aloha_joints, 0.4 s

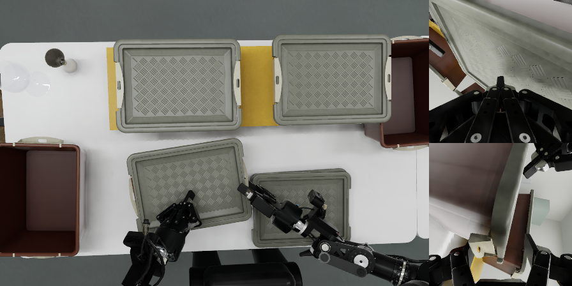R joints 38 -21 0 86 -43 -21 20, 365 37 124, 59 79 -17, -4 24 97, 65. L joints -83 50 45 -123 30 39 -2, 343 173 142, 65 -42 -63, -10 78 -62, 0. Camera 523 181 1033, -5 -8 -100, -2 -100 8
[-1.443, 0.874, 0.784, -2.153, 0.527, 0.674, -0.029, 0.00, 0.667, -0.358, 0.005, 1.503, -0.752, -0.371, 0.348, 0.74]

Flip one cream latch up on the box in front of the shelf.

[-1.410, 0.891, 0.746, -2.154, 0.542, 0.657, 0.013, 0.00, 0.683, -0.428, 0.016, 1.565, -0.740, -0.356, 0.344, 0.74]
